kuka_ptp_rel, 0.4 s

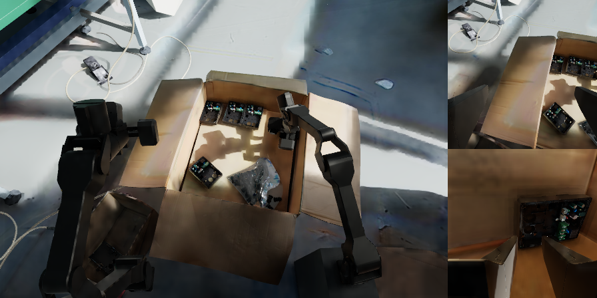R joints 12 158 123 -38 13 -66, 567 -229 87, 33 -16 -93, 91 -22 36, 24. L joints 0 69 75 -43 0 -1, 355 304 481, 79 -1 -62, 1 -100 2, 86. Camera -48 50 1061, 48 0 -88, -3 -100 -2

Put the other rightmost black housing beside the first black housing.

R: PTP_REL {A1 -1.19, A2 0.18, A3 -2.63, A4 3.29, A5 -0.67, A6 -1.84}
R: GRIP(25.5)
